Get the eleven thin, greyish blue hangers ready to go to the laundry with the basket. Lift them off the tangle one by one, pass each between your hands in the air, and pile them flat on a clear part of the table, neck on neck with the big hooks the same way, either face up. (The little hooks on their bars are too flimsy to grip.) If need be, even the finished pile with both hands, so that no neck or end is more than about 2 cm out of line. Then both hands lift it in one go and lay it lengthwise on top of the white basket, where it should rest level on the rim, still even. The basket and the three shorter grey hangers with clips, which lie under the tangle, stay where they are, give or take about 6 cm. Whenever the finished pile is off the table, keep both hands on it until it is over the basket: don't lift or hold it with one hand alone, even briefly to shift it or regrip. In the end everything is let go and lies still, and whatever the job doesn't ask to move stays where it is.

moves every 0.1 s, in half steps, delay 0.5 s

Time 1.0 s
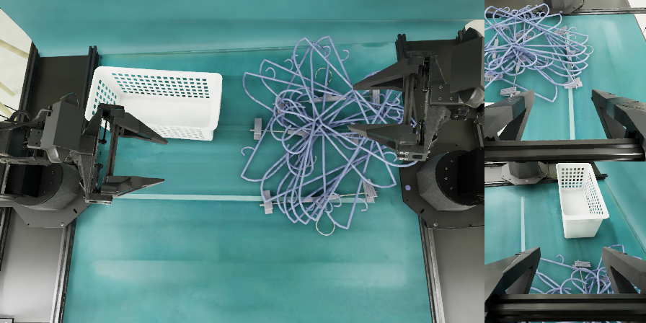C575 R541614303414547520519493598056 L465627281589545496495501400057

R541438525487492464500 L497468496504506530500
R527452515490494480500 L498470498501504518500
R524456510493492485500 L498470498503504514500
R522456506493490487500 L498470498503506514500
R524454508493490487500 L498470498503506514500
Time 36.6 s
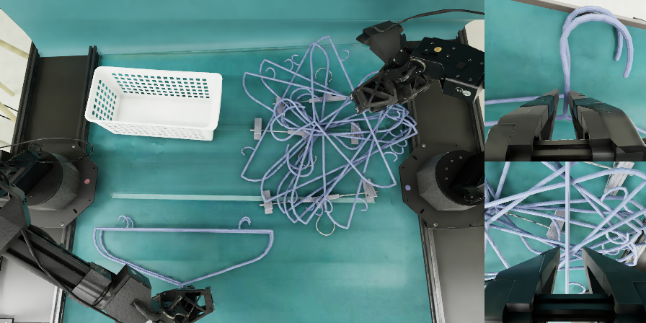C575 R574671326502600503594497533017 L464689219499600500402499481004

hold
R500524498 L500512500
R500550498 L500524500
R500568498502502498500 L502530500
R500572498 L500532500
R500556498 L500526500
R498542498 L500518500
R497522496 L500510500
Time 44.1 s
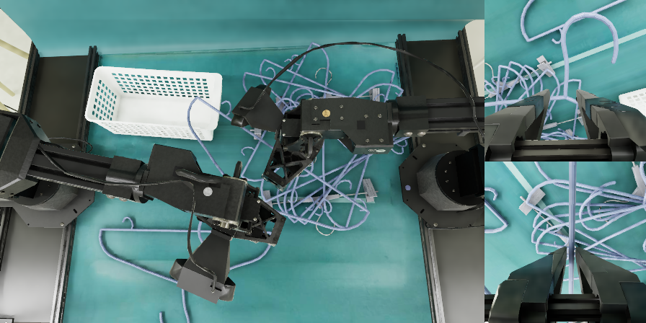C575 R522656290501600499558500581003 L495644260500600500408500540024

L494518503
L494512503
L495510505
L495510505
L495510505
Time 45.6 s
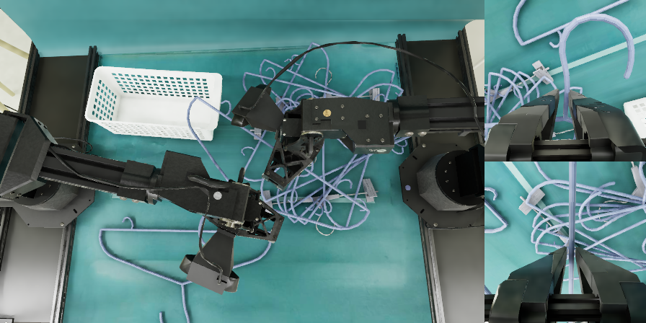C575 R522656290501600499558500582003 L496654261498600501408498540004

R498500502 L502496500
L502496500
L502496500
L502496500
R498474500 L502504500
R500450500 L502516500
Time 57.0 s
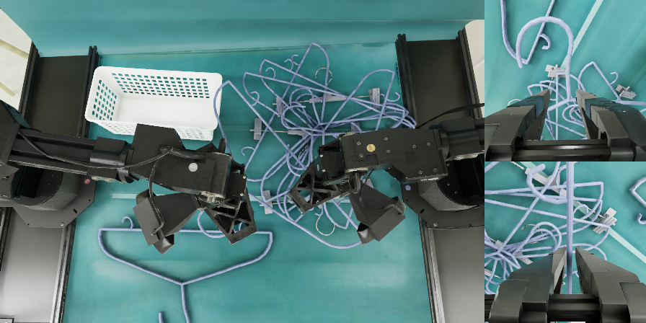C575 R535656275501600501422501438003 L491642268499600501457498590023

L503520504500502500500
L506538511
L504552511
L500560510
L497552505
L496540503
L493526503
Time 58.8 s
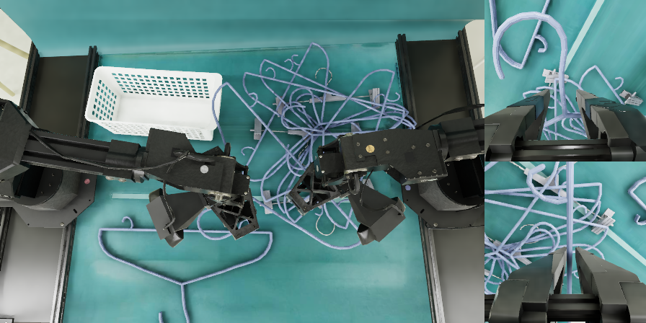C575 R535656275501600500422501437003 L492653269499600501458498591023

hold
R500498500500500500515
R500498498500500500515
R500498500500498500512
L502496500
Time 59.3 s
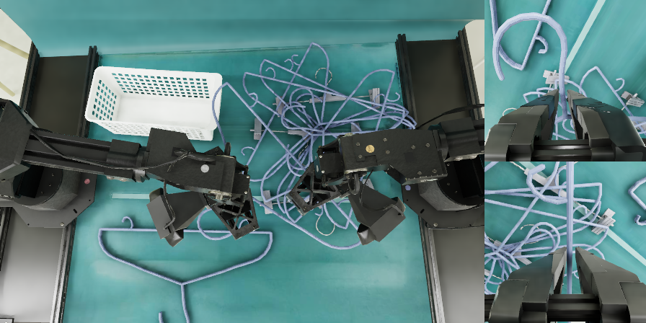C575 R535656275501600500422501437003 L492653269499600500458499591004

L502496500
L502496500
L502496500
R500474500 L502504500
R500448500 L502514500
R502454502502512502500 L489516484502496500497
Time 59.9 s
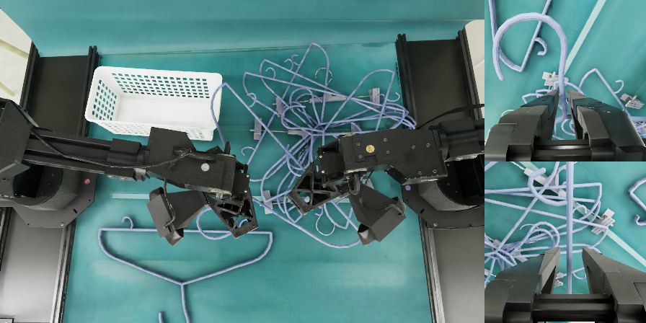C575 R535656275501600500423501437017 L492654270498600500458499591004

R507470503502522502500 L476514468502492500497
R522488508504534501500 L462508448500488500497
R533498512504540501500 L454502431500488498497
R551512521504542499500 L451504426500486498497
R562522525504542499500 L449506426500484498497
R567530530504540499500 L450510428500484500497
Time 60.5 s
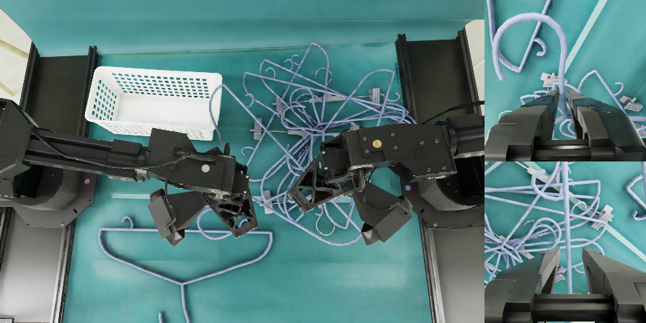C575 R535650275501600501419502441017 L490656269498600501454498589004

R570534534504540499500 L452510428500482500497
R570540535504538499500 L452514430500482500497
R568544534504538499500 L452516430500480498497
R567546532504538499500 L454518429500480498497
R565548532504536499500 L454520429500478498497
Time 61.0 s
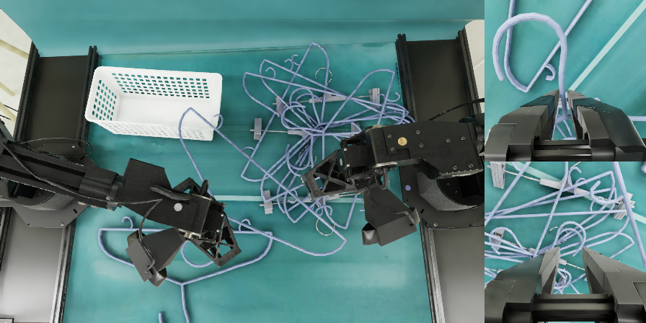C575 R543651278501600503406502465017 L481657256498600501443498582004

R563554531504536497500 L456524429500476498497
R561558529506538497500 L456528431500476500497
R556564526506542497500 L461534432500472500497
R551568523506542499500 L463544434500470500497
R540568519504540499500 L468556437500468502497
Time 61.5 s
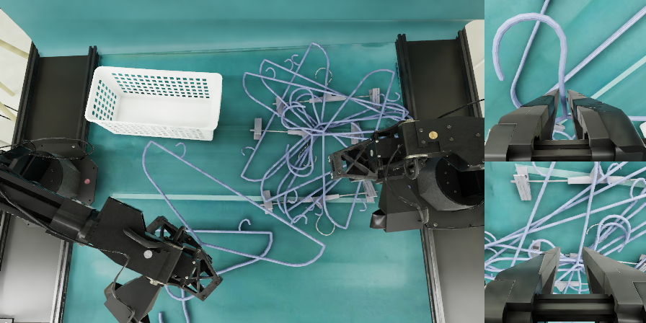C575 R558659284501600506400502494017 L471662241498600501428498569004

R529564513504538499500 L475562442500466502497
R518544509502526500500 L482548461502478502497
R511528506502512498500 L490546471500480500497
R511516504501504496500 L494546477500478500497
R511514504501504494500 L494550479500478502497
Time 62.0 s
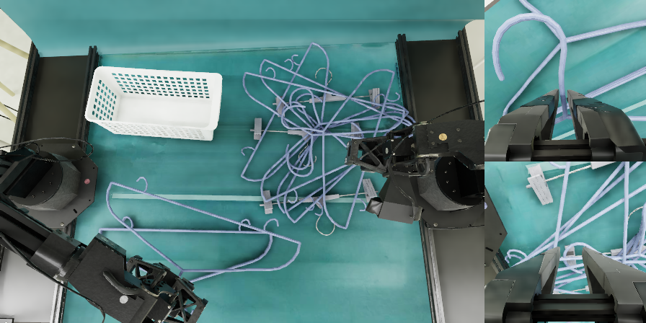C575 R568671289503600509403500524017 L463668227499600500413499549004

R509512504501504494500 L494540481502486502497
R511512504499504494500 L493534485502494502497
R509510502 L494532489
R505506503 L492528491
R502504500 L493528493
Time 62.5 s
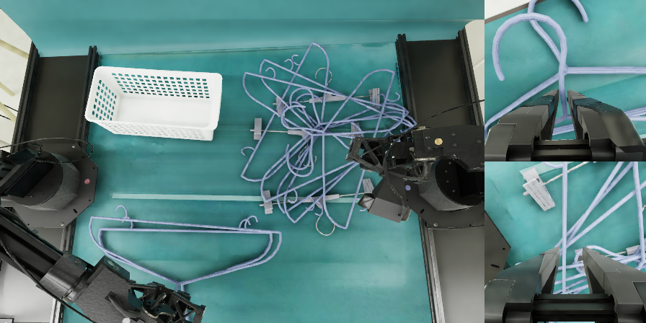C575 R569675290502600510405498532017 L462677221499600500404499529004

L490526492500500500497
L493526493
L491524494
L491518494
L493512493
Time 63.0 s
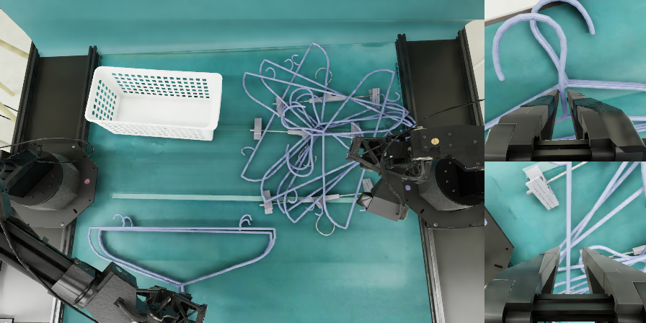C575 R570676290504599509406501534017 L462682220499600501403499526004

L493510495
L493510495
L493510495
L493510495
L493506495
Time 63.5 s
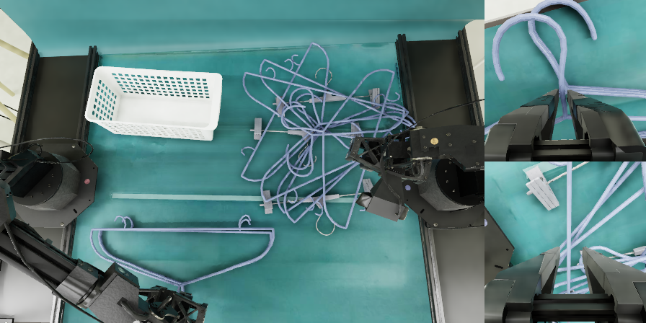C575 R570676290504599509406501534017 L461685219499600500403499525004

L495502497
hold
hold
hold
hold
R500526500 L500514502
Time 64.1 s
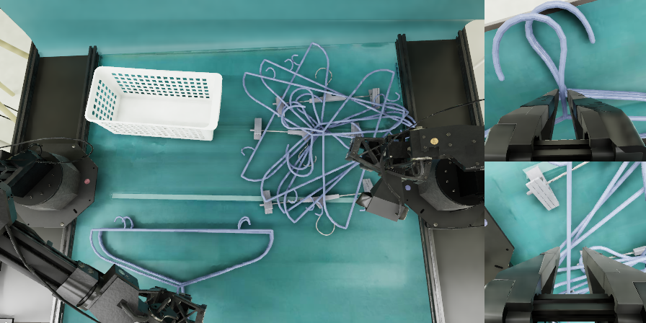C575 R570676290504599509406501534017 L461686219499600501403499526004

R500550500 L500524502
R502568500 L501532504500502500497
R504574501 L503532504
R504558501 L500526502
R504542501 L500518502
R504522501 L500508500
R504512501
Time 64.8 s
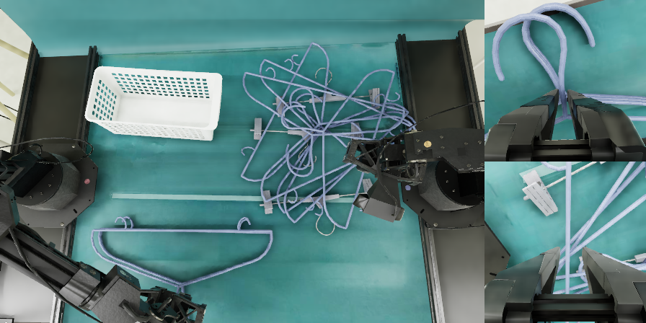C575 R570683290504600509406501533017 L460689219499600501403499526004

R504504501
R504502501
R504502501
R504502501
R504502501
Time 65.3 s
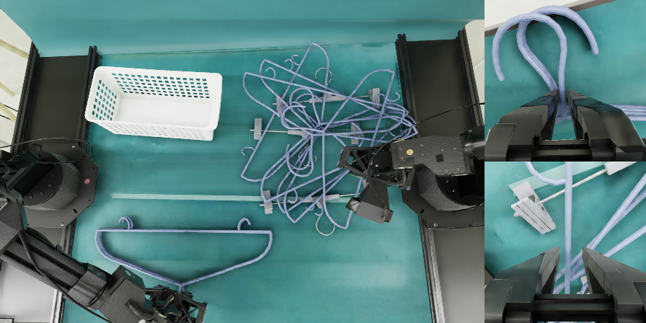C575 R569691290504600509406501533017 L460693219499600501403499526004

R502500502502500500483 L500500500500502500514
R502500500502500500483 L500500502500502500512
R500500498502500500494 L500500502500500500509
hold
hold
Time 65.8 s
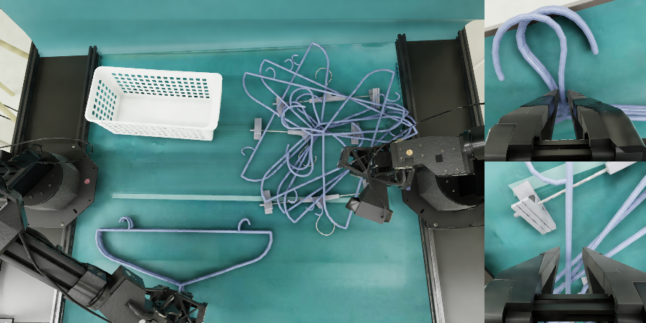C575 R570691290504600509406501534017 L460693219499600501404499527004

hold
R500484498 L500480500500500500509
R500468500 L502458500500500500509
R498448500498494502498 L504432499500500500505
R494436501498490502498 L509410496
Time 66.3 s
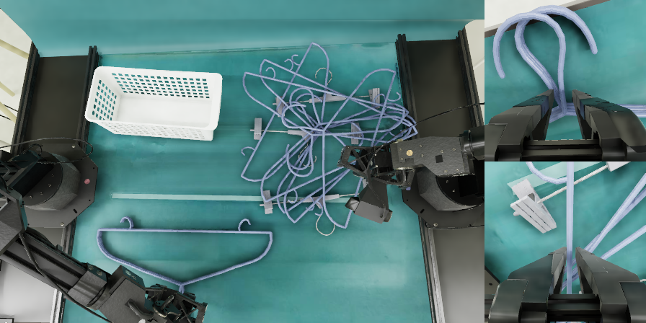C575 R570692291504599510406501535003 L460693219499600501404499527015

R497432505496482503498 L516400497495502495500
R497432507496476503498 L516400501495506495500
R493432507496472503498 L522398506495508495500
R489434506494468501498 L523400512497510496500
R485438505494466501498 L525402516497510496500
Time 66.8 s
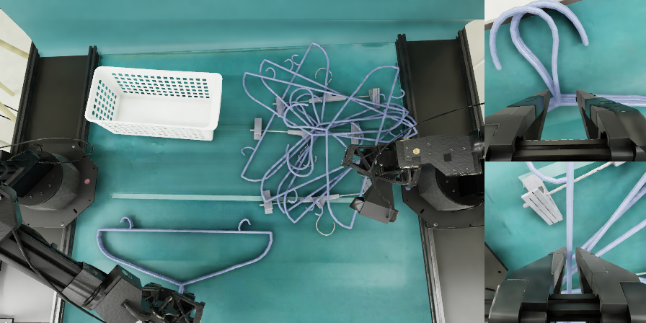C575 R572687290506599510405502533003 L459688220497600503404496527023

R478440504494468503498 L526404521495510497500
R471444499494466503498 L532408529495512495500
R465446497494466503498 L535410532495512495500
R456452492496466503498 L540416537495510495500
R449456489496466501498 L541420543497512496500
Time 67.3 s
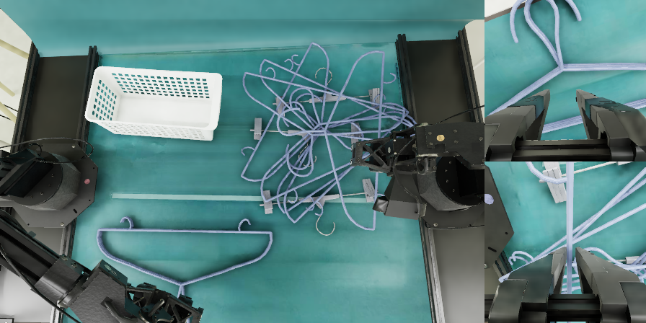C575 R572673291505600508400504507003 L461669222497600503406496534023

R442462483496466501498 L544428551497512496500
R435466480494466501498 L545432556497512496500
R433470478494468503498 L548442560497510494500
R433474478496470503498 L550448562497510494500
R432476476497472505498 L553456565497510494500
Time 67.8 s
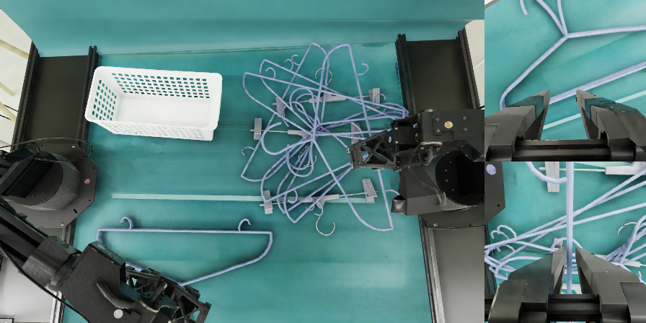C575 R567664290503600506401504483003 L466655229497600502410496543023

R432480474496474503498 L551464566497510496500
R432482472497476505498 L554478567498508498500
R434484474496476503498 L551484566498508498500
R453486480496484503498 L537488544
R458486484497486505498 L534490538498504498500
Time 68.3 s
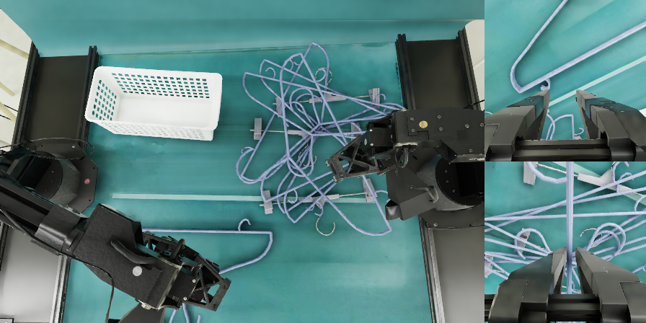C575 R553659286503600504409504458003 L477644243498600502416497554023

R461486485497488505498 L531492533498506498500
R461486485499488504498 L531492537
R467486488499490504498 L526492532500502498500
R473488489499490504498 L523492524
R473486489499492504498 L520492519500502498500
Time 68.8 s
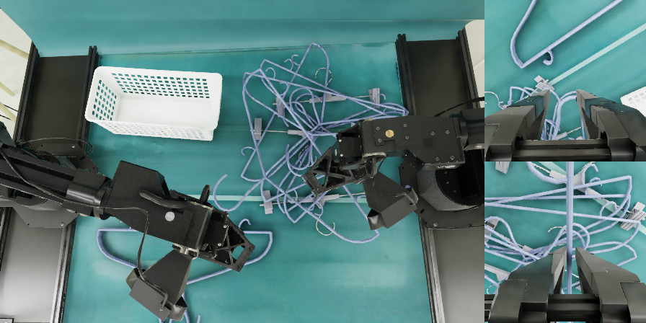C575 R542658282503600502416503446003 L485642255498600501419497559023

R476486490499494504498 L518492519
R480486490499494504498 L516494517498502498500
R480486492497494505498 L516494519
R480486492497494505498 L516492517499502496500
R480488492499494504498 L515492515
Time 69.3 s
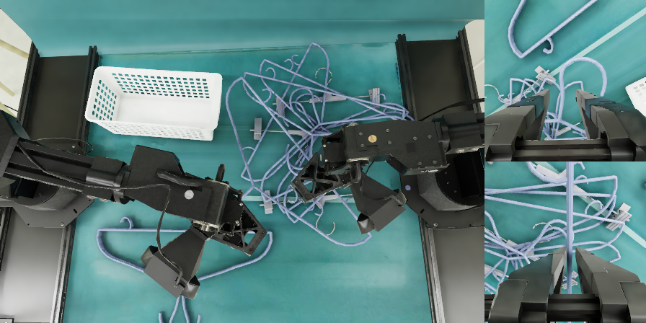C575 R537658280502600502420503441003 L489643260497600502421497561023

R484486493499494504498 L512490510
R489486494 L511490506
R493486497 L509490504
R493484497 L507492505
R493486497 L507492505
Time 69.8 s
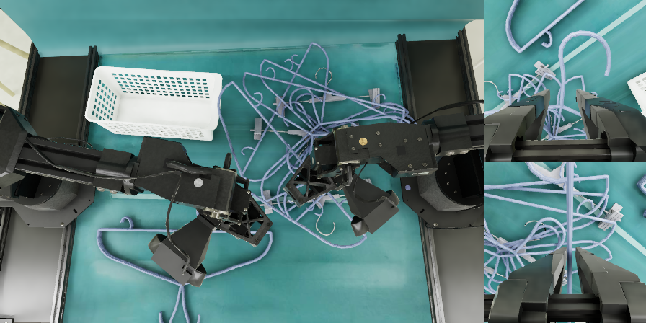C575 R534658279502600501421502438003 L491643263497600501422497562023

R493488497 L507492505
R498492498 L505492503
R498494498 L504494501
R500494498
R500494500
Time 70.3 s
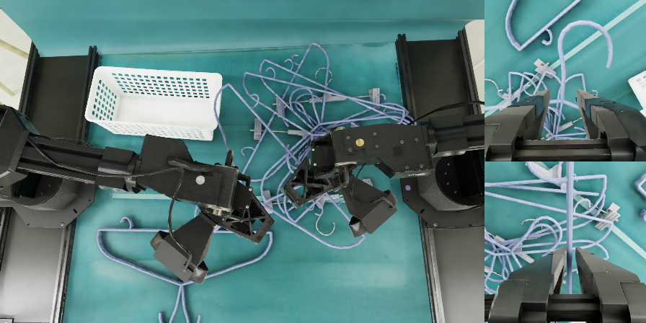C575 R533657278501600501422502437003 L492643264498600501422497562023

R500496500
hold
hold
hold
hold
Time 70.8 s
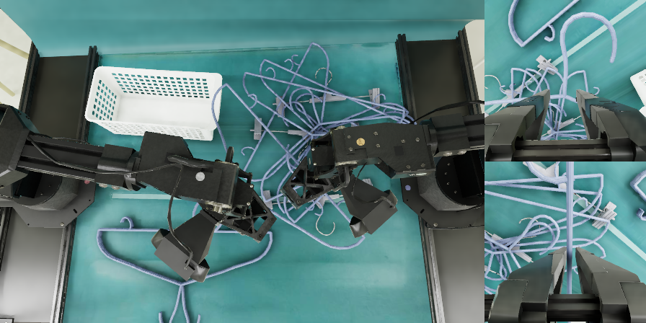C575 R533656278501600501423501437003 L493642265499600501422499562023

L502518502
L505536505
L505554507
L501562506
L499552504
L496540501
L494524501
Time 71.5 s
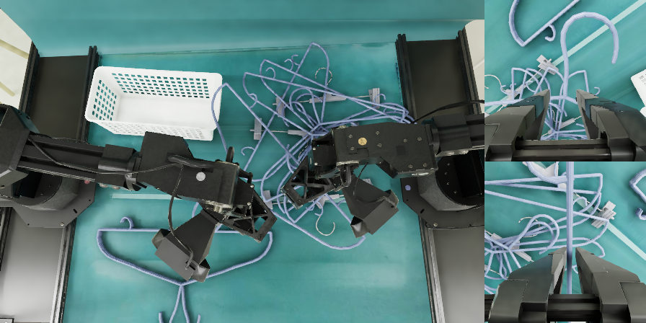C575 R533656278500600501423501436003 L494643265500600501422499562023

L494518501
L494512501
L492510502
L492510502
L494510501
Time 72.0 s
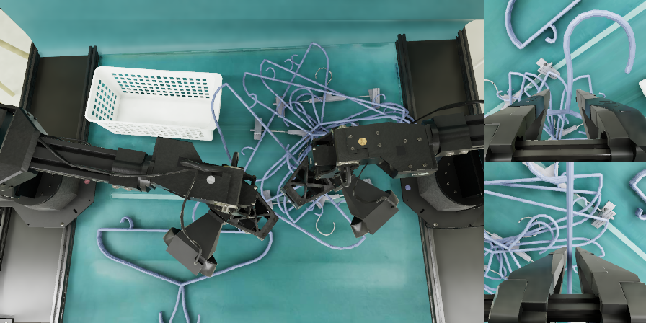C575 R533656278500600501423501436003 L495651266500600501422499562023

L496506501
L496504503498500502477
L498502500498500502477
L498502500500500502489
hold
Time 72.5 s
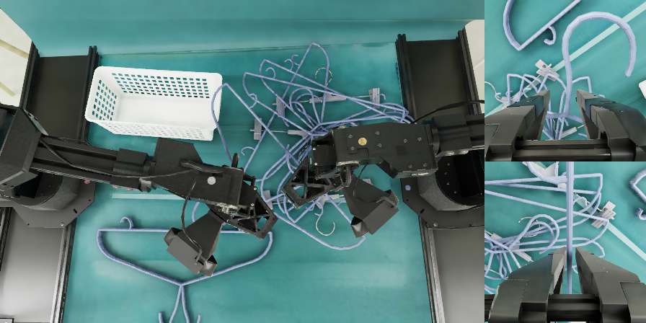C575 R533656278500600501423501436003 L494652266499600501422499562023

hold
hold
R500500500500500500515
R500502500500500500515
R500500500500500500511
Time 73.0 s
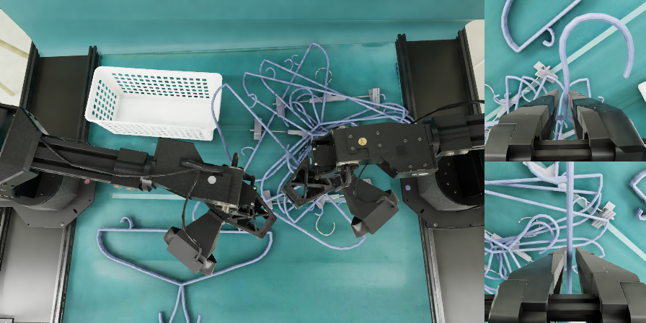C575 R533656278500600501423501436003 L494653266499600501422499562004

L502496498
hold
L502496498
R500474500 L502506500
R500448500 L502516500
R499452506500512500500 L491516487500496500497
R498470511502522500500 L479514476500494500497
R494486532502534500500 L470510463500490500497
R490494553502540500500 L464502452500490498497
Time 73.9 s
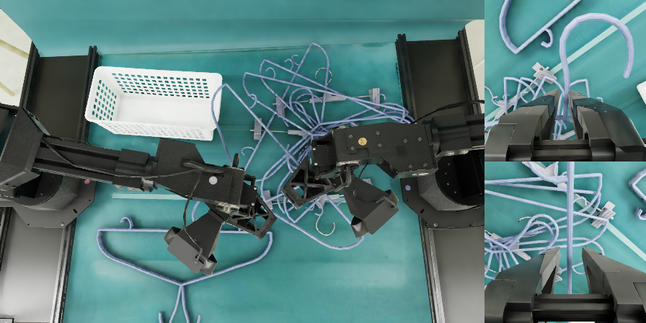C575 R533656278500600501423501436016 L494653266498600501422498562004

R486502576502544500500 L462498450500490498497
R486510586502542500500 L462498452500490498497
R487512572502532500500 L470496463500492498497
R488514574502528500500 L471498467500494498497
R486518576502528500500 L471500465500492498497
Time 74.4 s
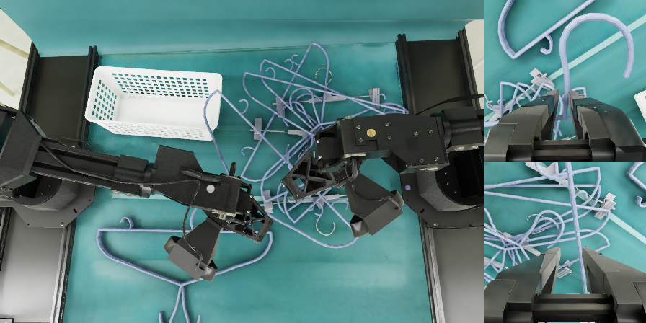C575 R532649280501600501415501447016 L492657263497600501418497558004

R485518580502528500500 L471500465500492498497
R486520584502530500500 L470500463500492498497
R486522584502528500500 L469502463500492500497
R485522580500528500500 L471500465500492498497
R485522582500528500500 L470502463500490498497
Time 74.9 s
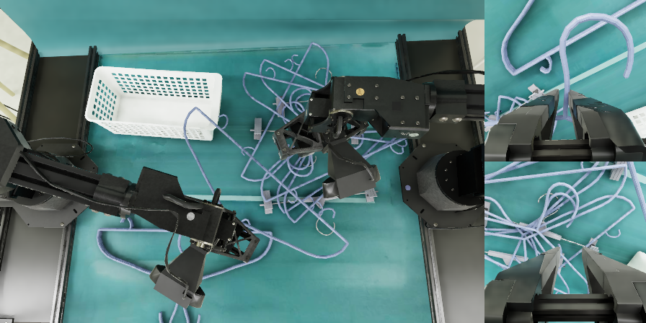C575 R530651297501600502404502472016 L485658254498600501413497550004

R486524584502528500500 L470504463500490498497
R487524580502526500500 L473504464500490498497
R487526580502526500500 L473504464500490498497
R487530582500528500500 L470506463500488498497
R489528580500528502500 L471508465500490500497
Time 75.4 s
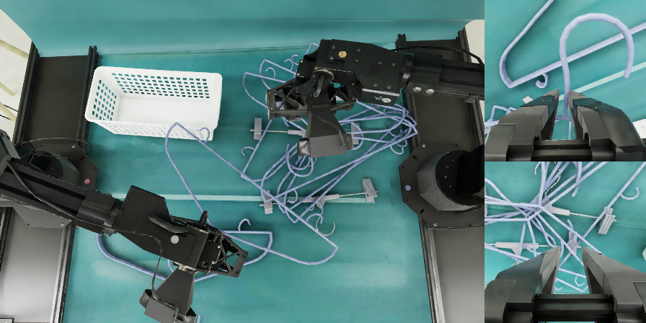C575 R528654312502600503401502490016 L480659248498600501410497543004

R489530581502530502500 L471508465500488500497
R489534581502532502500 L470510463498488498497
R490534573502530500500 L473510464498488498497
R491540571502534502500 L470514461498486498497
R491546571502538502500 L469516457500482498497
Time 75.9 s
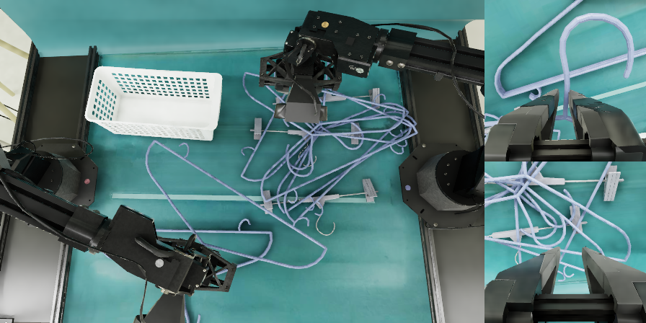C575 R525659328503600503400502509016 L476661240498600501406498534004

R494534552502528502500 L475510466500488498497
R497532537502526502500 L477518466500486500497
R495536525502530502500 L475528464500478500497
R497526519503560504500 L474540460500474502497
R501512514503586504500 L474548458500474502497
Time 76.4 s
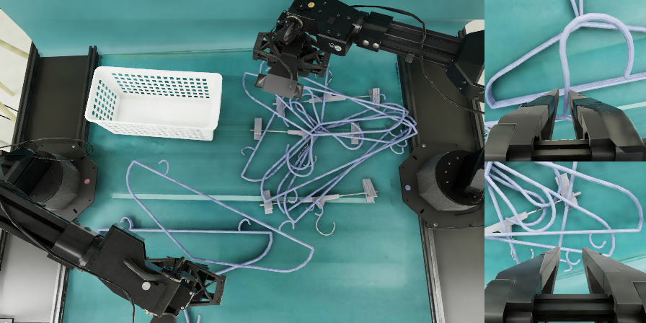C575 R523667343503600504405502532016 L471664233498600501402498522004

R500504510503598506500 L479554463500472502497
R502502510503598506500 L484554468500470502497
R500500510503564504500 L488540480502480502497
R500500510503556504500 L491536485500486502497
R502500510503558504500 L492536489500488500497
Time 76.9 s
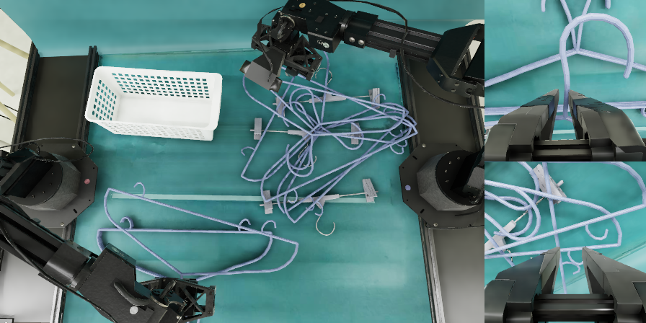C575 R522674349504600504421500562016 L467668225499600500400499505004

R500498510503560504500 L492536491500488502497
R500500510500542502500 L492528491502492502497
R500498510501536504500 L491524494
R500498508501536504500 L491522494
R500498510503538504500 L491524496
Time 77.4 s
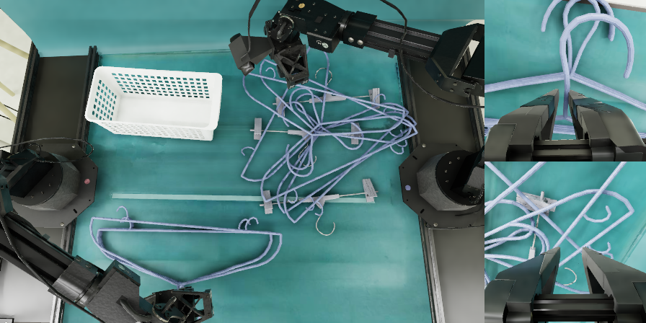C575 R522674350504600504476497597016 L466677220499600500401499485004

R500498508503538504500 L489524498500500500497
R502498508503538504500 L489524498
R502498508502532502500 L491520498
R502498508500518502500 L491514498
R500498508500508502500 L491510498
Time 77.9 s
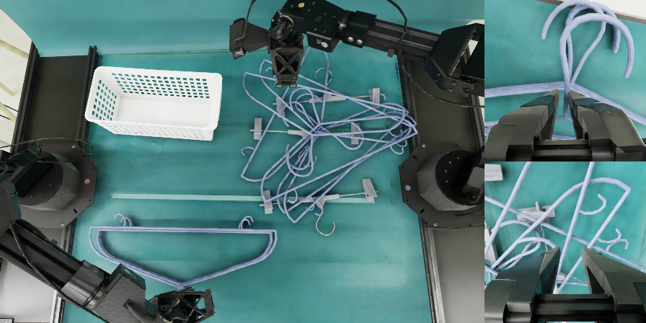C575 R522675350504600503507497600016 L465681219499600500402499481004

R502498508 L489508498
R502498510 L489508498
R502498510 L491506498
R502498510 L494506499
R499498506 L496504501
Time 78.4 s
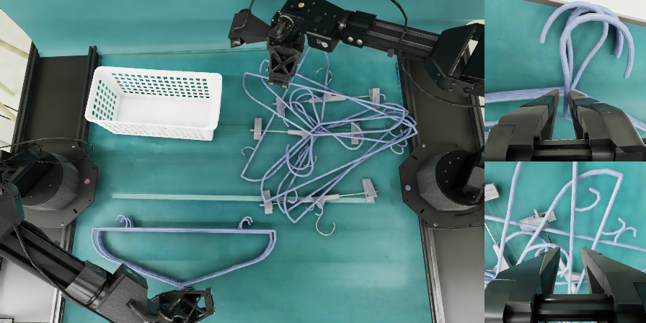C575 R522674350503600503525496597016 L465684219500600500402500481004

R497498505
hold
hold
hold
hold
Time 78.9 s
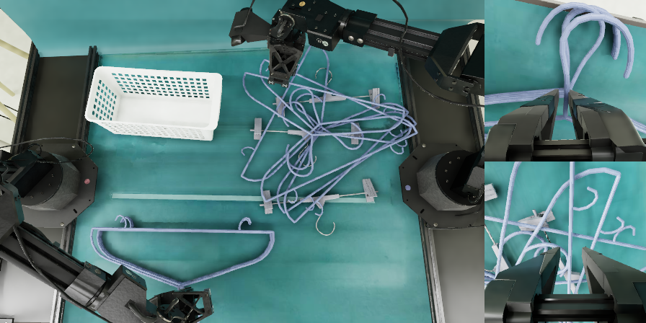C575 R522674351503600503526496596016 L464685219499600500402499481004

R504528501 L502510500
R509556502 L502524500
R513578502499500496500 L500532498
R514586499 L500534500
R509568496 L500526500
R509550496 L500520500
R509528496 L500510500
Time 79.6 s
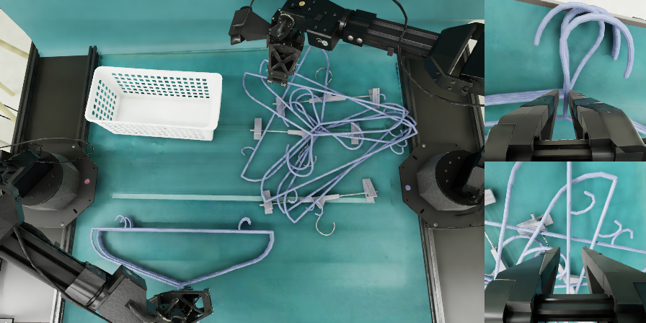C575 R522677352502600504526496596016 L464686219499600500402499481004

R507516497 L500504500
R509510496
R509508496
R507506497
R509506496
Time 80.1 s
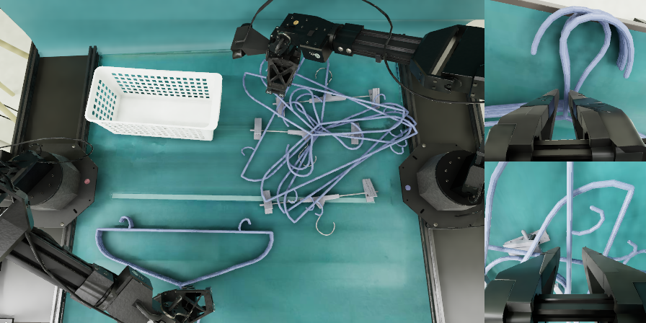C575 R522689352502600504527496596016 L464692218499600500402499481004

R507506497
R506504499500502498484 L500500500500500500514
R500500500500502500484 L498502502500500502512
R500500500500500500494 L500500500500500500509
hold
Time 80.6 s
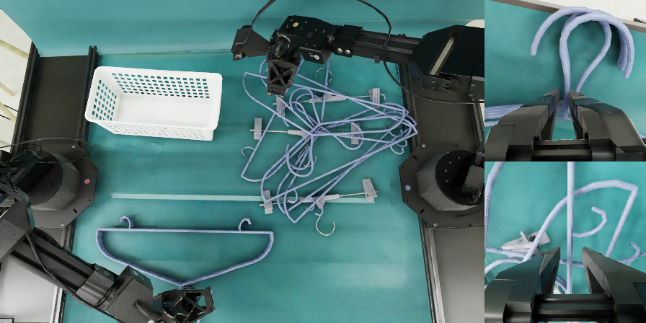C575 R523690352503600504526496596016 L464692219499600500402499481004

hold
hold
R500482500 L500480500500500500509
R500466500 L500462500500500500509
R498446500500502500498 L502436500500500498505
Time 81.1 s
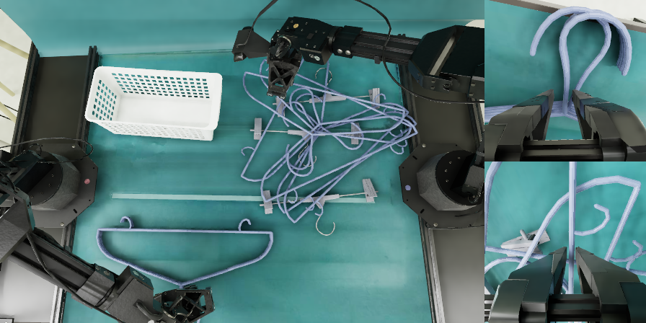C575 R523691352504600504527496596003 L464692219499600500402499481015

R494426503501504504498 L509414496
R488410502503508507498 L513404495497504494500
R489408498503510507498 L516400499495508495500
R484410491502512508498 L517402503495514495500
R479412484502514508498 L520402508495516495500
R472418473502514508498 L523404516495516497500
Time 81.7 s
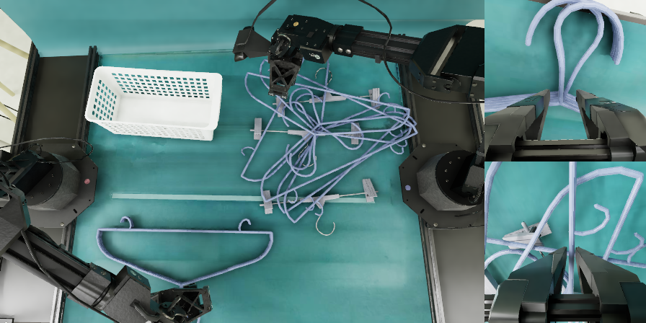C575 R525687351507600502527497596003 L463686220497600503402497481023

R467422464502512508498 L528406521495514497500
R458428453501510506498 L532410529497516496500
R453432448502508508498 L534412530497516494500
R453440444502508508498 L538416538495518495500
R452446442502508508498 L541418543495518495500
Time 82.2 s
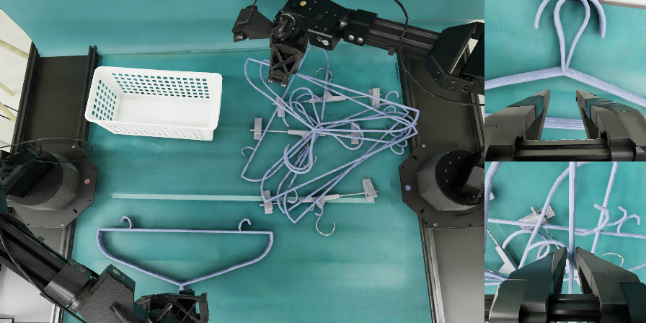C575 R524673350506600501538497592003 L464669221497600502400497492023

R452452440501508506498 L544426551495518495500
R452456440501506506498 L545432555497518494500
R451464438501506506498 L547440556497518494500
R451474438501506504498 L548446560497518494500
R449482436499504504498 L551456564497516496500
